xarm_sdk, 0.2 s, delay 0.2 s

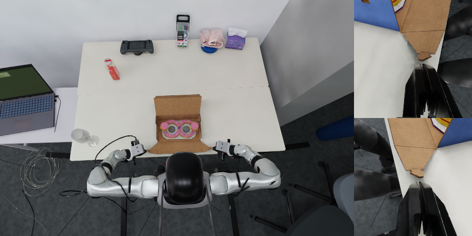R 166 -180 44, 18 68 -71, 96 -26 0, 0. L 167 192 44, 18 -67 -72, -97 -26 1, 0. Camera 34 27 1016, 31 -1 -95, -4 -100 0
right.set_servo_cartesian([165.7, -180.4, 43.5, -179.9, -44.6, 74.6])
right.set_gripper_position(0)
left.set_servo_cartesian([166.8, 191.9, 44.0, 179.5, -43.9, -74.6])
left.set_gripper_position(0)

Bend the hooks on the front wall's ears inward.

right.set_servo_cartesian([169.0, -166.7, 48.7, -180.1, -44.9, 75.1])
left.set_servo_cartesian([169.0, 177.6, 48.9, 179.3, -44.9, -74.5])
